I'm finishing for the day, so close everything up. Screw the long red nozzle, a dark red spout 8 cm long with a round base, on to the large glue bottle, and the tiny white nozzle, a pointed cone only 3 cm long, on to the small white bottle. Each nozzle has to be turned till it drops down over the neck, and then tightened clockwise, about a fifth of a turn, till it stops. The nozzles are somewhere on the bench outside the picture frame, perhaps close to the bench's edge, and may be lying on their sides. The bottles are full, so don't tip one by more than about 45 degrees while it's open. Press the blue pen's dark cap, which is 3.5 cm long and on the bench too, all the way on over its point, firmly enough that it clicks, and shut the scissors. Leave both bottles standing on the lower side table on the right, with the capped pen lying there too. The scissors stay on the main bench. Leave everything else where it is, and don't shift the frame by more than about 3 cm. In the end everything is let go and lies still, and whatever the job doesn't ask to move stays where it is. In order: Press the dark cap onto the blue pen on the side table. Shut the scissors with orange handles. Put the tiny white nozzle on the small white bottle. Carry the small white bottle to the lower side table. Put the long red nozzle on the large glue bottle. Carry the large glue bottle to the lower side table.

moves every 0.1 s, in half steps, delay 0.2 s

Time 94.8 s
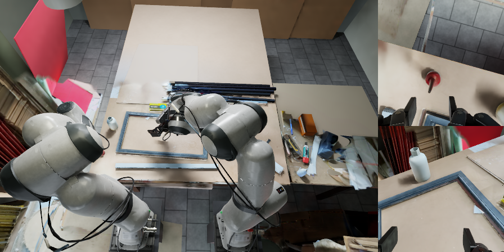C560 R444767403421555527542516589083e533638329 L377766371500600500475500597046e420621295

R435498519507488503500
R434500517507488503500
R432502518509488504500
R434502517509488504500
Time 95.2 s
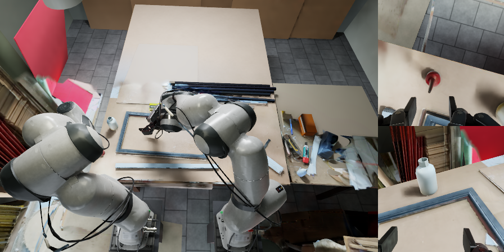C560 R430767406418552523534511593083e528645333 L377766371500600500475500597046e420621295

R434502517507488504500
R434500517507488503500
R436500517507488503500
R461502511504494501500
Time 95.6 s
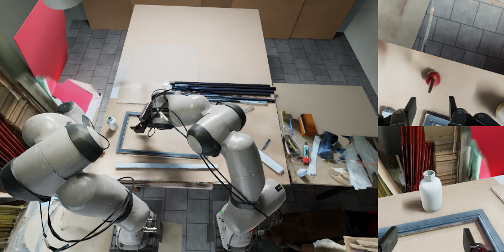C560 R416767409414548519525506597083e523651337 L377766371500600500475500597046e420621295

R471502509502494501500
R471500509504494501500
R465500510504494501500
R470504505502496500500
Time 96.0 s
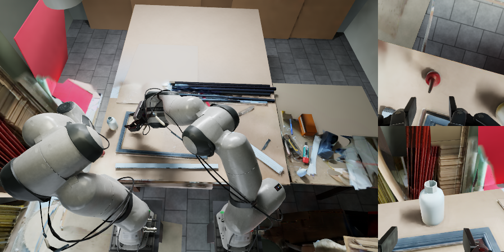C560 R409767412412545516520503598083e519656338 L377766371500600500475500597046e420621295

R479500505502496501500
R483498506502496501500
R486502503
R490502502
